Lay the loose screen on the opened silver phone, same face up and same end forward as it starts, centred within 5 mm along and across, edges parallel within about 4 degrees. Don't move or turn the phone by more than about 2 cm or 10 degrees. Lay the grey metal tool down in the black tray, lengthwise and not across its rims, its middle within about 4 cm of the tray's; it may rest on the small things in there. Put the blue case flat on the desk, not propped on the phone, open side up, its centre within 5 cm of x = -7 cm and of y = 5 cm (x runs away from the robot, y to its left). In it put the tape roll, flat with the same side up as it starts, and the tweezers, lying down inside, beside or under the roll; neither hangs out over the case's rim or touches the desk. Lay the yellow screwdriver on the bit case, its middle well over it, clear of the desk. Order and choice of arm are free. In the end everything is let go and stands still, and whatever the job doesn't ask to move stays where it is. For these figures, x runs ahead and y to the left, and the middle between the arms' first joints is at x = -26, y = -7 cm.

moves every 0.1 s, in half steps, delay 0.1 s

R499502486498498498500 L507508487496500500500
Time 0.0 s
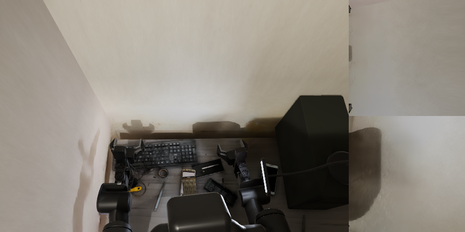C564 R558812368481527594598499520107e580775232 L442778361505525597600501495107e441777223

R497504474496496498500 L514516475492500501500
R496510440489488495500e561474462 L531534447484502502500e470482459
R494512414485484493500e579460448 L545548425476504502500e463474445
R492516394483480492500 L555560408470506503500
R487518385481478492500 L559560404470504501500
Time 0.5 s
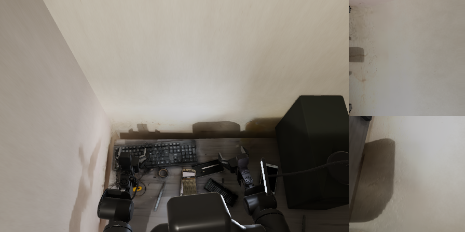C564 R557814355474535590596497528107e589770225 L448786349505538592600501494107e437774216

R493518382481478492500 L557562404470504501500
R493516384481480492500 L557560404470504501500e483470453
R493518384479480492500 L557560404470504501500e480472458
R491518384479478492500 L559560402470506503500
R493516384481478490500 L557558406472504501500
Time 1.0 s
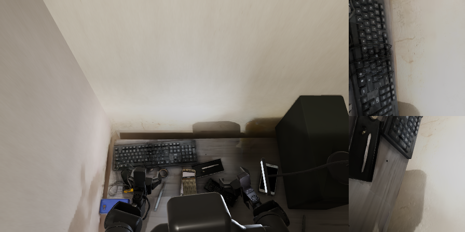C564 R555818327461551577589497546107e601755209 L462802325506561579600501491107e436767203

R493516382481480490500 L554554410472504501500
R493516388481482492500 L540540434480502500500e496488484
R494516396483482494500 L528524459488502499500e489492493
R497510426487486495500 L512514481494502501500
R497506452492490497500 L505504491
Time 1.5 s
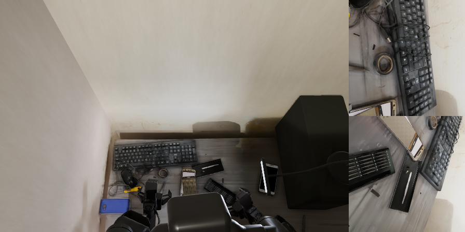C564 R553822300454565561580499561107e609740201 L471812309507574567599500489107e437764198

R498502478
R499500492 Le490500505
Le490502505
hold
hold
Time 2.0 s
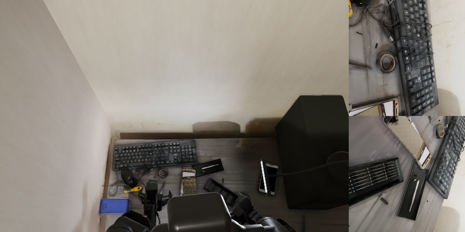C564 R553822296453566558578500563107e610737200 L472812308507574566599500489107e436764198

hold
hold
L500504498e500498498
L495512492500502500500e503490488
L494522480500506498500e505478471
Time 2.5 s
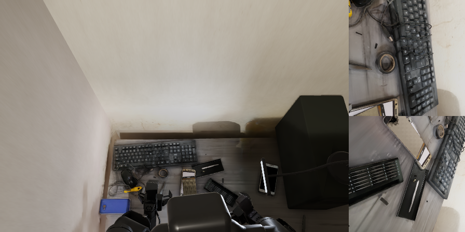C564 R553822296453566558578500563107e610737200 L472812308508574567599500489107e436763197

L491530469500510498500e508468459
L492534459500514500500e508460453
L495534450498518502500e508456453
L499532446496520502500e508458459
L501526450496518502500e507464467
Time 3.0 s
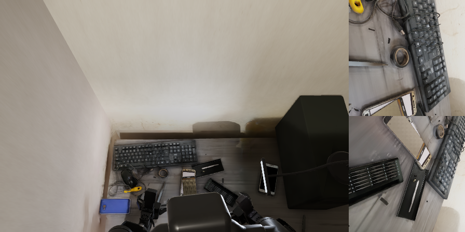C564 R553822296453566558578500563107e610737200 L471819300517573566597500475107e437755188

L501518464496510502500e504476480
L498508484e501490492
L498502496
hold
hold
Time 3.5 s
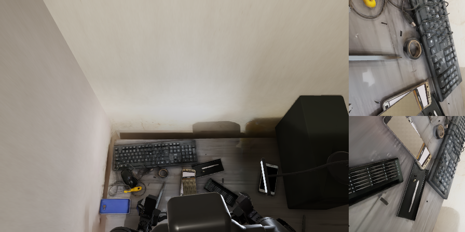C564 R553822296453566558578500563107e610737200 L471822295520575563595501469107e438751185

hold
L500504504500500500490
L503506506500500500490
L505512514500500498468
L508518519500500498473e482524526
L508520523500500500460e477528530
L506518524500502502471
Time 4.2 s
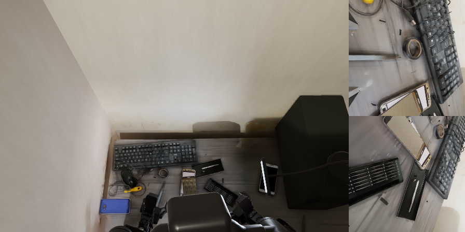C564 R553822296453566558578500563107e610737200 L472825298521575563595500469071e437754187

L508518521500500500466
L508518519500500500479
L506520516500500500488e488516521
L503520512e484512520
L501516508
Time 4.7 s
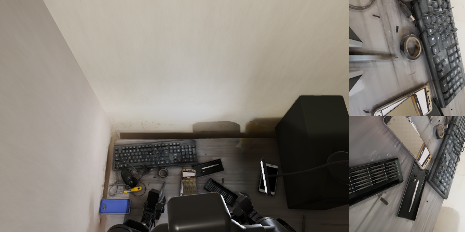C564 R553822296453566558578500563107e610737200 L473830302521575563595500469033e436759193

L503510506
L502504504500500500468
L502502502502500500468
L502500500500500500480
L500502498500500500493
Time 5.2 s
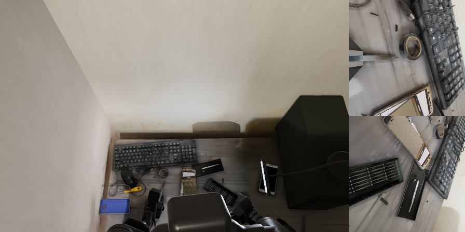C564 R553822296453566558578500563107e610737200 L474831303521574564595500469008e435761194

L500502500500500500493
L500502498500500500493
hold
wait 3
L500492500
L500484500
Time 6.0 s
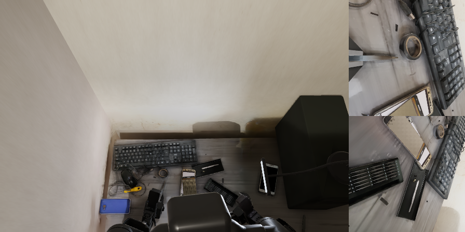C564 R553822296453566558578500563107e610737200 L474831303521574564595500469008e434761195

L509468509500502500492
L518456516502504500492
L552464543504514500492e489538553
L580480563502522500492e493560589
L594484577504528498492
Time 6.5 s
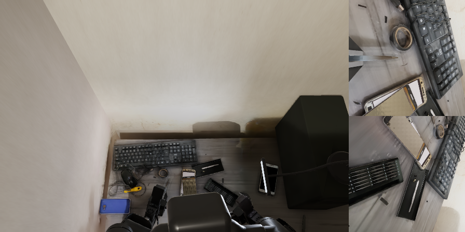C564 R553822296453566558578500563107e610737200 L480826306524576560593500463008e434764201

L596486577506532497492
L594488573504538500492
L589488570504542500492
L581486569504548500492
L576490563504554500493
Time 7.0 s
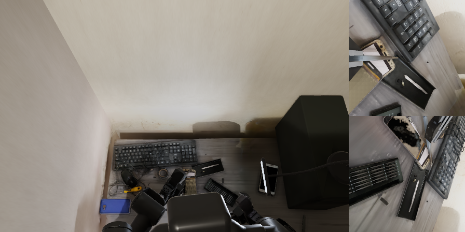C564 R553822296453566558578500563107e610737200 L504825322544575549576499435008e433776231

L572490563504556500492
L570490562504558502492
L566490558504558502493
L560490555504554502493
L542492542504538502493
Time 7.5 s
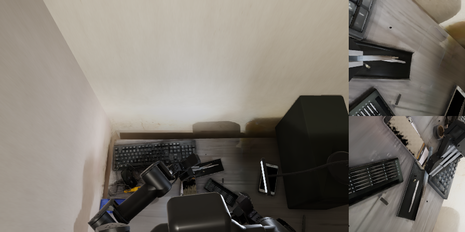C564 R553822296453566558578500563107e610737200 L522825334563575522534498406008e429773264

L529492529504524500493
L515496513502512500493
L507496507
L506494501
L506494499
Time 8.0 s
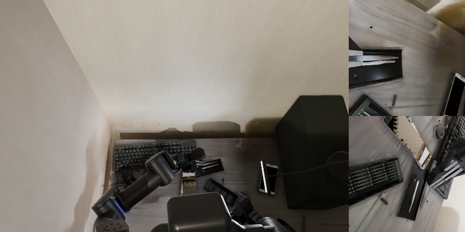C564 R553822296453566558578500563107e610737200 L526825339565575513520500402008e431770275

L506492499
L506492499
L504496502
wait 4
L508504501
L518508500
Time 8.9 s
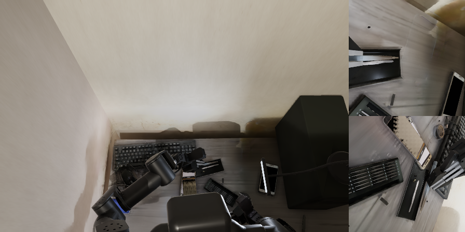C564 R553822296453566558578500563107e610737200 L527824339565574513519500402008e432770275

L526516501
L530522503500502500492
L518522502
L506520501
L498516502
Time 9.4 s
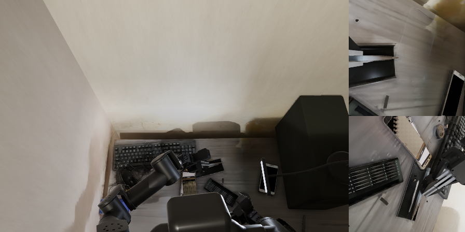C564 R553822296453566558578500563107e610737200 L533828339566574512518500402008e437770276

L500512500
L500508498500500500514
L500504496500500500509e493494507
L500502498500500500507e493494507
L496502502
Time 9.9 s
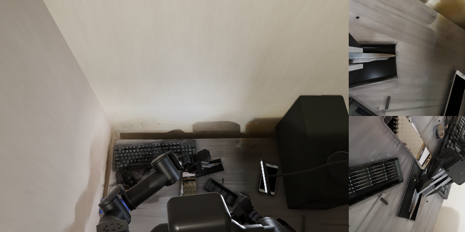C564 R553822296453566558578500563107e610737200 L533830339566574512518500402016e437770277

hold
hold
hold
hold
L496492498
L496484498
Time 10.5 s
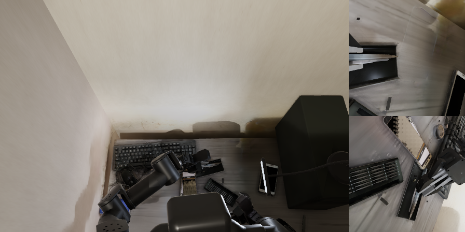C564 R553822296453566558578500563107e610737200 L532830339566574512518500402017e436770277

L491470493498492502500
L485462487496484502500
L481474468494466503515
L473492452489448507515
L478500434485442508522
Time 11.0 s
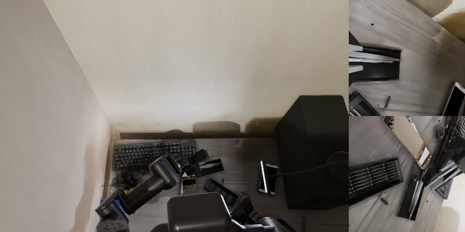C564 R553822296453566558578500563107e610737200 L527825335559578522537498407025e436772270

L480498438486442505514
L478502438484440506520
L476504438484440506514
L476502436484440506520e595500382
L472506434482438506514e550494415
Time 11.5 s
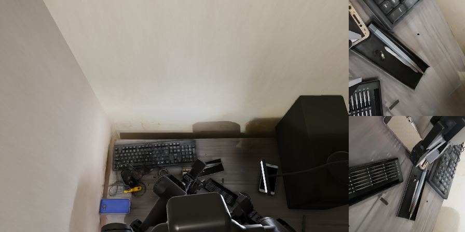C564 R553822296453566558578500563107e610737200 L520825321535585538579494439055e453780243

L472504436482438506520
L458506440483430510514
L455508428481426512519e495490432
L452510418477424512513e499486428
L463512429481442510511e501488444
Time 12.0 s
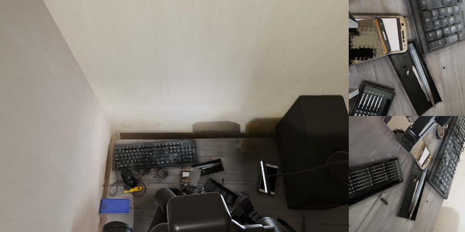C564 R553822296453566558578500563107e610737200 L514825309511590541599495485083e459779228

L485510453488472503505
L496504484496490500500
hold
hold
hold
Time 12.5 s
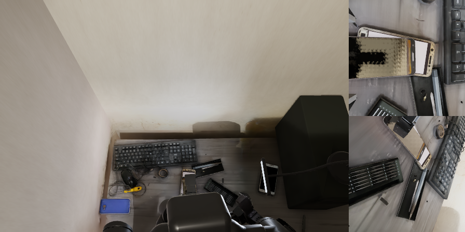C564 R553822296453566558578500563107e610737200 L511827302500593536600498505091e459777221

hold
L499502510500500502496
L500506520
L498514538500498502487
L498520546500498504489e485514558
L498518538500500502492e479512550
L498518522
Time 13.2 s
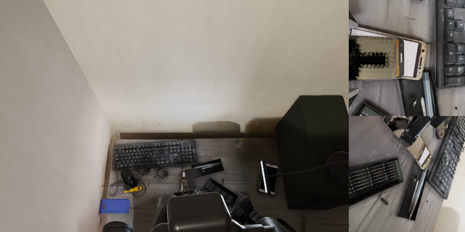C564 R553822296453566558578500563107e610737200 L510830308498594535600500506078e458779228

L499514510
L501512506
L502506504500500500479e479504516
L502502502500500500479e481502514
L500502500500502502485
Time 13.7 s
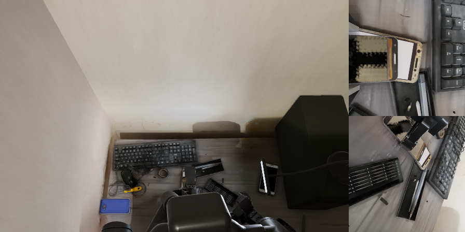C564 R553822296453566558578500563107e610737200 L510833311498594535600499507069e456780232

L500504496500504502490
L500502496500502500490
L500502496500502500490
L500502496
L500502498
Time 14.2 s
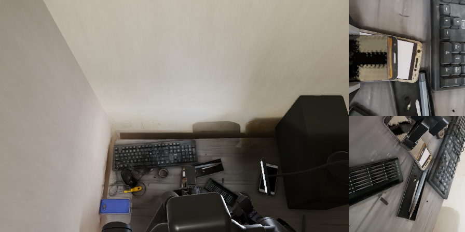C564 R553822296453566558578500563107e610737200 L510832311498593536600500506067e455780234

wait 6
L500498498
L500492498
L498490518500508500490
L496488543500516500490e474504559
L490490561502518500490e465504578
L488494563504520502490
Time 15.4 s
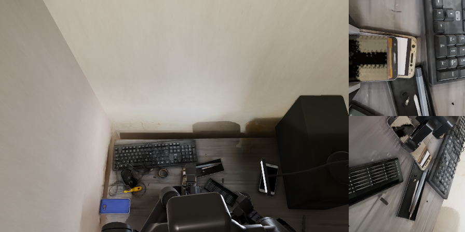C564 R553822296453566558578500563107e610737200 L510832314501594534600499497067e452780239

L496500539504512502490
L496502518
L502502504e485498513
L502498504e485498513
L500496504
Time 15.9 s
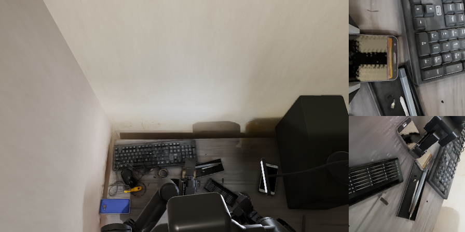C564 R553822296453566558578500563107e610737200 L509832320503593536600500490067e448780248

L500496502
L500496502
L500496502
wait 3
L502502502
hold
L502504500500500498514
L502502500500500498514e491498507
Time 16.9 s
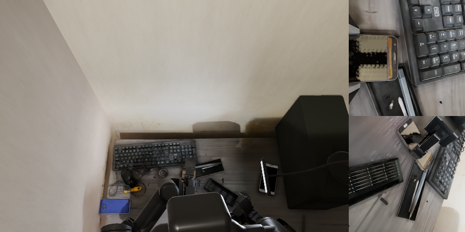C564 R553822296453566558578500563107e610737200 L509832321503593536600500491068e447780249

L500502498500500500511e493498507
hold
hold
hold
hold
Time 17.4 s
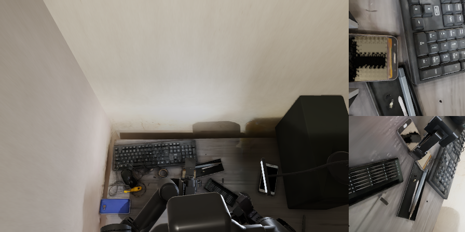C564 R553822296453566558578500563107e610737200 L509832321503593536600500491079e446780249

L500484500
L500466500
L500460504
L500464504e492498517
L500478502e489498515
L500492504
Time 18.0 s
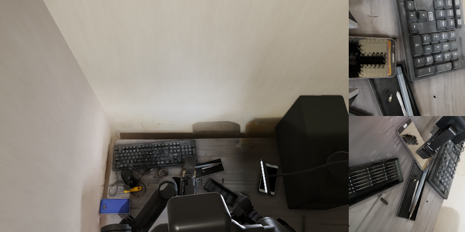C564 R553822296453566558578500563107e610737200 L509825321503593536600500491079e446780250

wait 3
Le500500500
L500500500500498496500e501500492
L500500500501496492500e502502480
L500500502505494487500e501502468
L498502500506492483500e502502458
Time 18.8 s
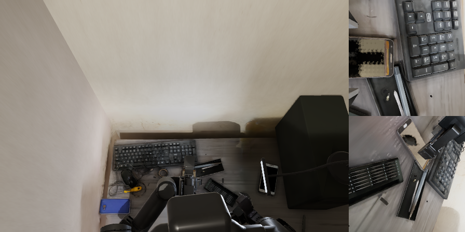C564 R553822296453566558578500563107e610737200 L509825321506593537600496492079e446780248

L490502501506490483500e503502447
L482502502506490483500e504500441
L474502501508488483500e504498435
L460504498510486483500e501494426
L447504495511488485500e502490421
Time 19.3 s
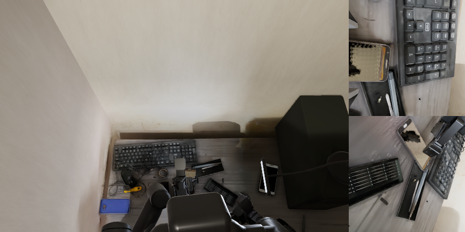C564 R553822296453566558578500563107e610737200 L506825323516587546598482499079e446779235

L433506490509488491500e504484419
L422506483509488493500e504480417
L413508474510490497500e502474413
L402508465508492501500e502468413
L397506456507494505500e502462415
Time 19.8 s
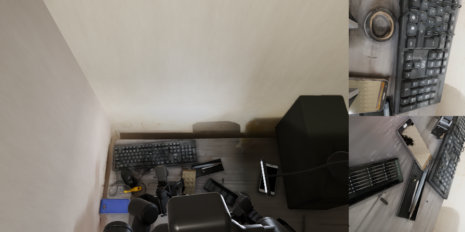C564 R553822296453566558578500563107e610737200 L488826320518581556597475505079e447775215

L391504448505496510500e500458418
L392502440501498512500e500454422
L391498434499500514500e501450428
L395494430497502514500e501448432
L401490427495504515500e500446438
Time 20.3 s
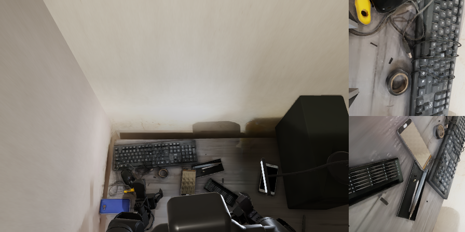C564 R553822296453566558578500563107e610737200 L462826307511580559599484504079e447764196

L410486426493506515500e501448444
L421484429491506515500e499450452
L430482437491506515500e500454460
L440482445493506513500e501460466
L455484454493506509500e499466474
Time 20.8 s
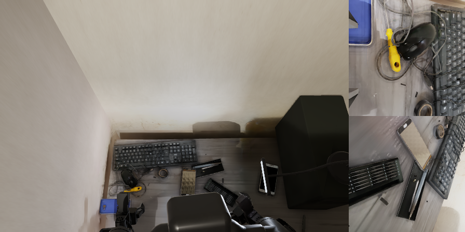C564 R553822296453566558578500563107e610737200 L442822291504584554600496498079e447753184

L466488465493504507500e500476482
L480492480496502504500e501486490
L491496491e501492494
L496498496
hold
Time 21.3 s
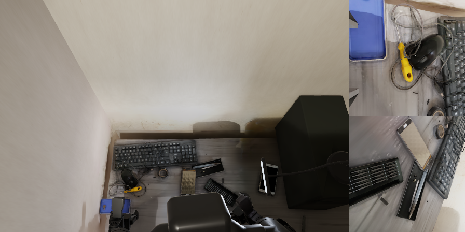C564 R553822296453566558578500563107e610737200 L436820285502586551600500496079e447748181

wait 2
L500504502498500500493
L501508508498498500493
L504516520496498500474
L505524528494498501478e467540535
L505526536494498501463e462544544
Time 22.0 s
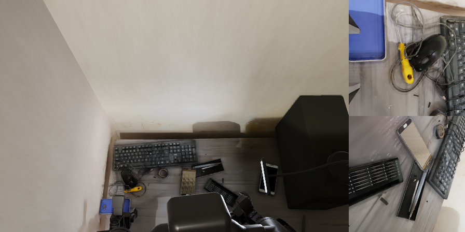C564 R553822296453566558578500563107e610737200 L437822287502587549600500497061e446752184

L503528534494498501474
L507526531496498500474
L506524525498498500486
L504520518498498500493e480514520
L501520510e475506512
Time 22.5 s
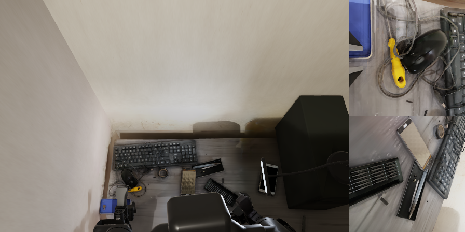C564 R553822296453566558578500563107e610737200 L438829294500589545600500500021e442761193

L495514507
L498510504
L500504502500500500479
L500502500500500500479e488496499
L500502500500500500489e488496499
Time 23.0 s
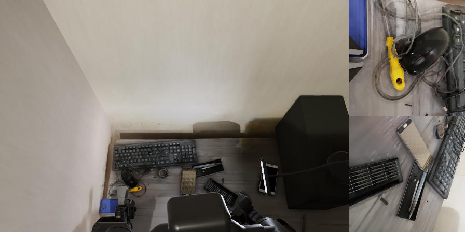C564 R553822296453566558578500563107e610737200 L438831295500589545600500500007e439762195

L496502498
hold
hold
hold
hold
hold
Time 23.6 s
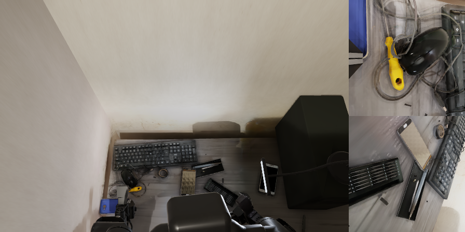C564 R553822296453566558578500563107e610737200 L438831296500589545600500500002e438762195

hold
L500492500
L502484500
L535482505
L569486509e517508504
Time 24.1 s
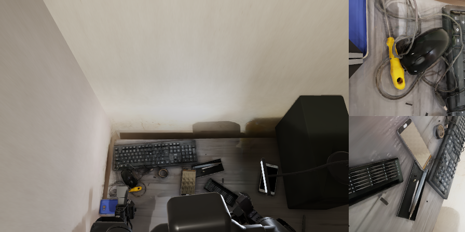C564 R553822296453566558578500563107e610737200 L439830295499590544600501500002e439762195

L602490512e523512510
L608494512
L618494513
L616496513
L616496513e536518521
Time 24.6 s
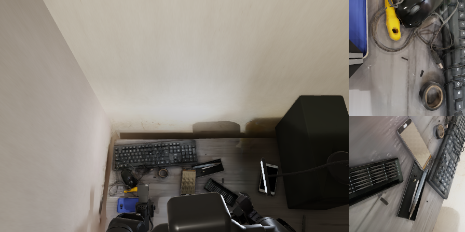C564 R553822296453566558578500563107e610737200 L462829297499590544600501501002e447765198

L616496511e530516523
L612496511
L612496511
L581502510
L555508509e498512520
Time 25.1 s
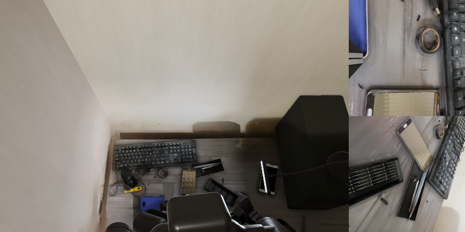C564 R553822296453566558578500563107e610737200 L488829298499590544600501500002e457769202

L523510506e474512519
L507510505
L500504504
hold
hold
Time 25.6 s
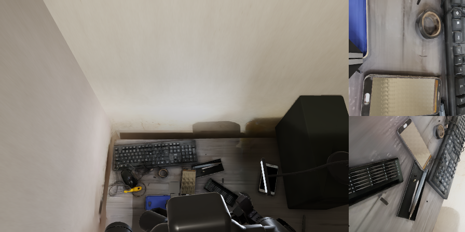C564 R553822296453566558578500563107e610737200 L492831299500589545600500500002e456771205

hold
L502500502500502500514
L502500502500502500508
L500498502502500500505
hold
hold
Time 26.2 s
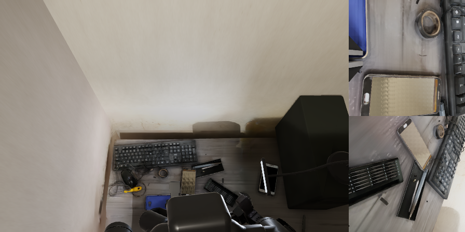C564 R553822296453566558577500563107e610737200 L492832299500589545600500500009e455771205

hold
L500486500500500500517
L500476500500500500517
L500470502500500500530
L498470502500500500521e485506510
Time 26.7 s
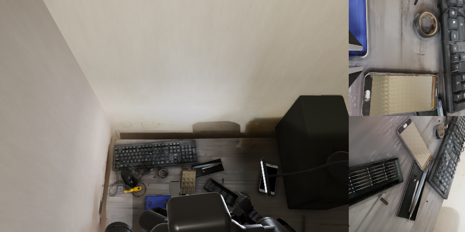C564 R553822296453566558577500563107e610737200 L493828299500589545600500499026e456771205

L498480502500498500513e479506510
L492494505
L496500502
hold
L498500504e496500500
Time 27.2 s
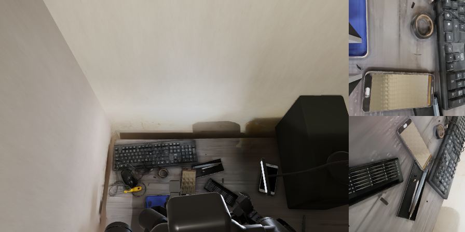C564 R553822296453566558577500563107e610737200 L493825299500589545600500499043e454771207

L497502508502500500500e494500501
L493504515506500497500e494500501
L490504519506498495500e494500499
L488506523506498495500e494502503
L487506531510500495500e492502505
